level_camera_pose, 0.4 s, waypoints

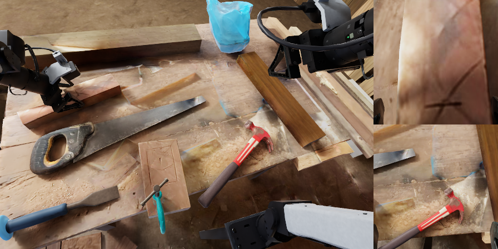R 252 247 299, -12 89 44, 96 0 27, 98. L -299 531 404, 50 79 35, 58 0 -82, 94. Camera 567, 11 85 51, 99 -13 0
R563562325488589544596500527098 L425633351550579535558500418094

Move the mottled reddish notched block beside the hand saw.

L425636350550580534558498418094
